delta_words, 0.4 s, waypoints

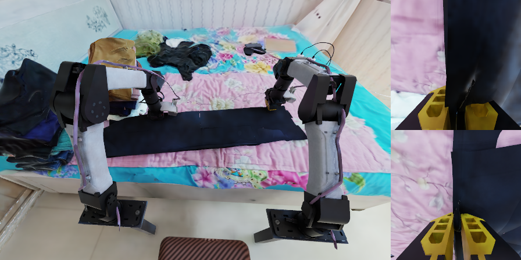R 368 522 589, 0 99 12, 13 12 -99, 9. L -196 516 519, 0 99 15, 10 15 -98, 9. Camera 563, -3 76 65, 100 4 0

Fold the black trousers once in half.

R right 2 down 1 away 16 tipaway 3 cw 3 close 9 L right 1 down 3 near 3 tipnear 1 close 9
